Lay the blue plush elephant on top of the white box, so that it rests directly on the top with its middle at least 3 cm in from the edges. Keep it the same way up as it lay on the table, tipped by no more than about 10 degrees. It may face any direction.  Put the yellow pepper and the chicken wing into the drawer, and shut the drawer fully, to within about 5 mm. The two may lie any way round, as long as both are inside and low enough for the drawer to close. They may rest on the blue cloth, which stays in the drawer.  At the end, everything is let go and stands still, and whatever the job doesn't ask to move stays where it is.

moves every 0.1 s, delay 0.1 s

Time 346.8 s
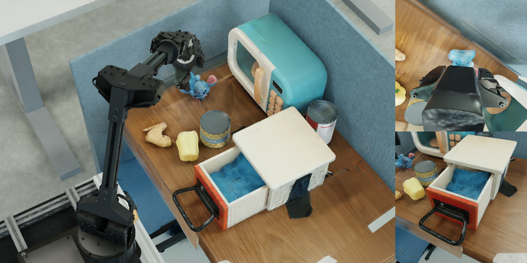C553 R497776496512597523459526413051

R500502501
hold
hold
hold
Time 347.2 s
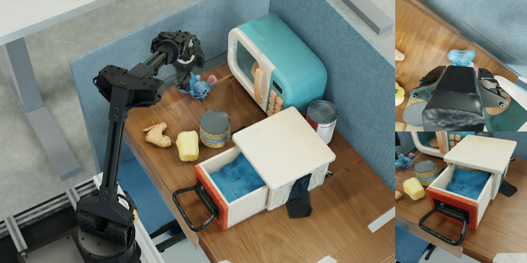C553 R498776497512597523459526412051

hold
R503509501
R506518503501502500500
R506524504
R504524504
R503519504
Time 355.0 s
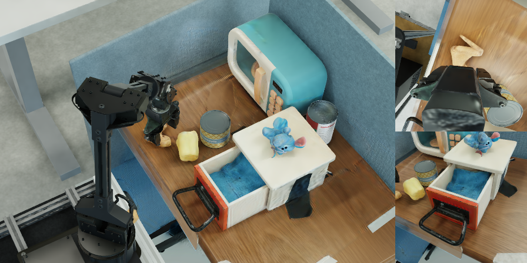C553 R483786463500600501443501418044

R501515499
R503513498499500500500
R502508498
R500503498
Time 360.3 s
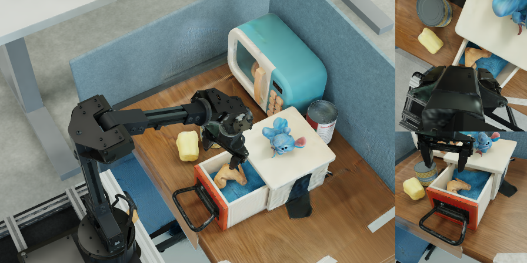C553 R510765436483598512415480549050

R470516529505464481500
R469520530502462481500
R471522529500464481500
R478522523500475487500
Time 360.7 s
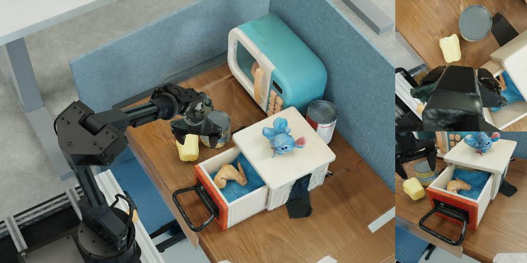C553 R499771448503599516400503504050

R484522517499486493500
R494514507498494497500
R498506501499497499500
R502501499
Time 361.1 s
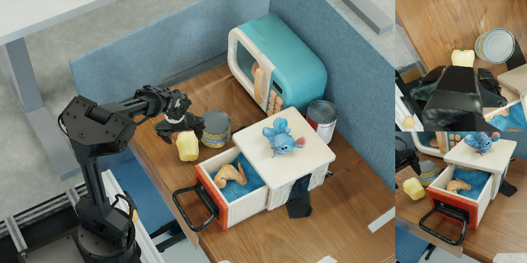C553 R494777454509598518402512485050

R502501498
R501501499
hold
R502500499
hold
R503511500499500500500
R505520501
R504524500
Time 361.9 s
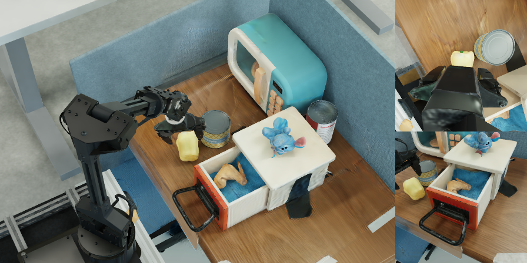C553 R494779455510598519402513485050

R502521502
R502517501
R502514500499502501500
R502507499
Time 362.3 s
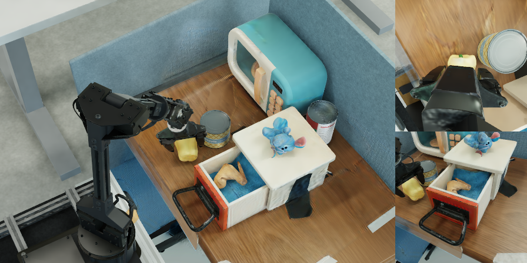C553 R495787457509598518402512483050

R502503499
R502500499500501500460
R502500499500501500460
R502500499500501500460
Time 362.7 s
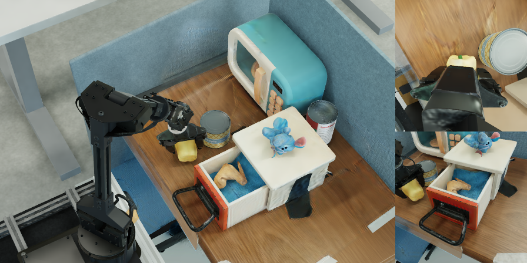C553 R495788456509598518402512483046

R501501499500501500460
R501500499500501500460
hold
hold
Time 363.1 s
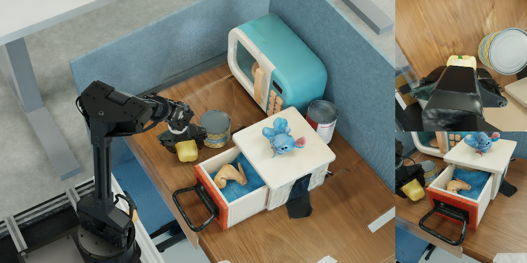C553 R495788456509598518402512484046

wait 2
R500483502
R500465504501501499490
R506450500503514499490
R511444496504526500490
R518451484503532501490
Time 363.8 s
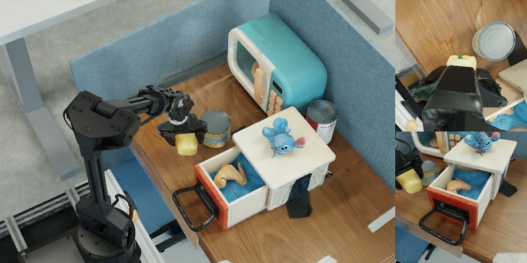C553 R495777454510599514400510499046

R525460474502535501490
R529468467502537501490
R530472464502537500490
R530478462502537499490
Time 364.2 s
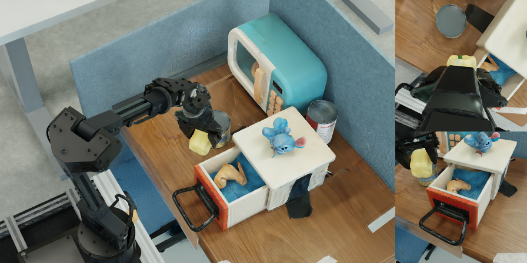C553 R504764442512599508412507548046

R530483462502536499490
R523497469501528499490
R516510476500520500490
R507525487500511500490
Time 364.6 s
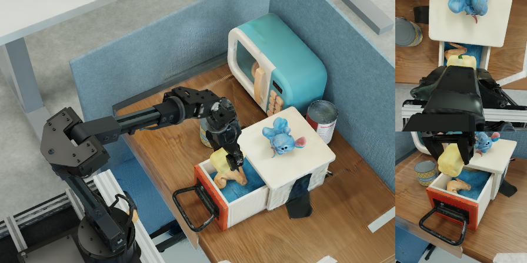C553 R514760429516599503442507581046

R502536493500506500490
R498535496
R499528497
R500519497
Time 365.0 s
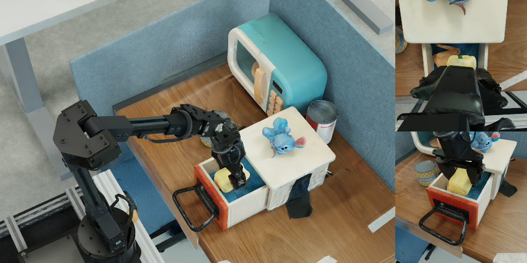C553 R516772426517599502449507586046

R500514497
R500507499
R500503500
R500500501501500500514
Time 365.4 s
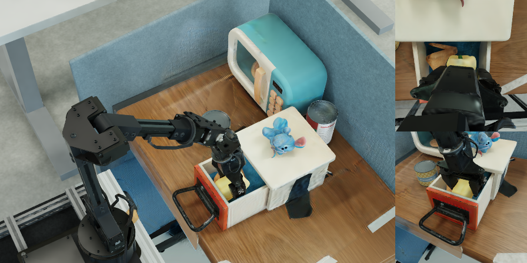C553 R516776425516599502449507586046

R500500501501500500506
R500500501500500500506
hold
hold
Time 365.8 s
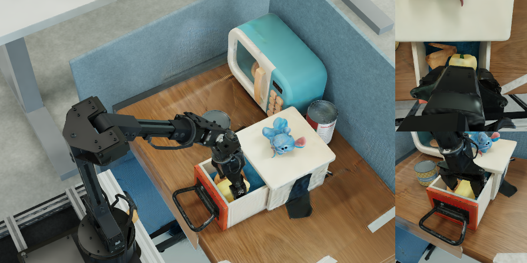C553 R516776425516599502449507586050

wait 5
R500483503501499499500
R500466506501498499500
R488466500505498496500
R476474495508498493500
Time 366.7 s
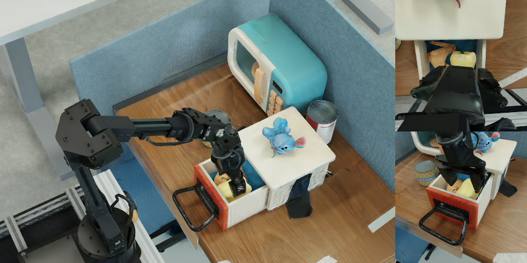C553 R515770424517599502450507586050

R463490486511498492500
R458500483514499490500
R472516488513500491500
R486528496511499492500
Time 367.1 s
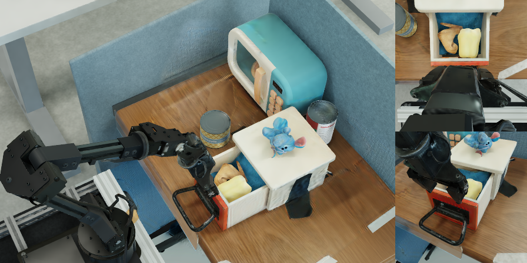C553 R502768420527595518448499585050

R497531499507500496500
R501528500503501497500
R502516500
R498507498
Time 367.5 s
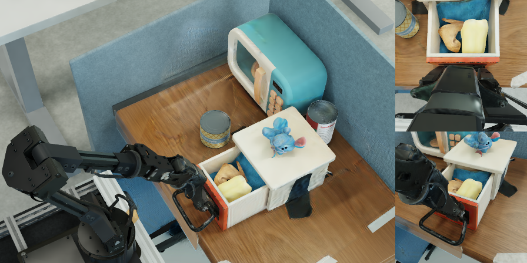C553 R501778420534590528448494585050

hold
hold
R512500508501499498500
R525500517502498497500
R531501521501499498500
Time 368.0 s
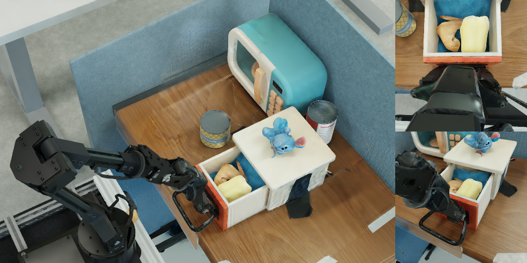C553 R502780421533590527448494585050

R539497523502500495500
R538497522502499495500
R536497522503500496500
R530496518503500496500
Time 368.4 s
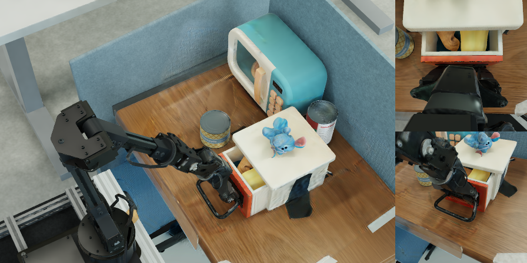C553 R515781428536589528448494585050

R524497515502499496500
R518496511502500497500
R515496509502500497500
R509496506
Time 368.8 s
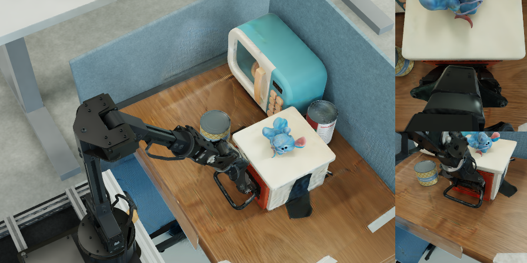C553 R522781433537588529448494585050

R506496505
R504496504
R505496503
R505496503
R504496504
